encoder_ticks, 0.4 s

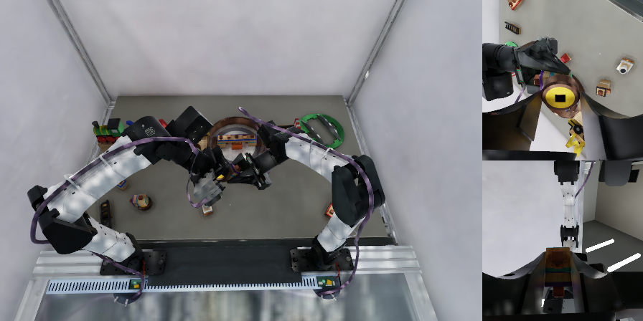R joints 28 93 68 -55 -70 103, 191 -9 233, -41 86 -31, -91 -42 5, 31. L joints -52 83 94 -74 24 99, 181 16 278, -6 -60 -80, -41 75 -53, 52. Camera -184 -23 902, 54 -2 -84, -2 -100 2
2372,3112,2822,1420,1249,3225,31,1454,2990,3121,1204,2324,3172,52

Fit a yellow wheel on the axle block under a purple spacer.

2384,3095,2828,1455,1170,3240,0,1451,3010,3072,1235,2314,3179,11
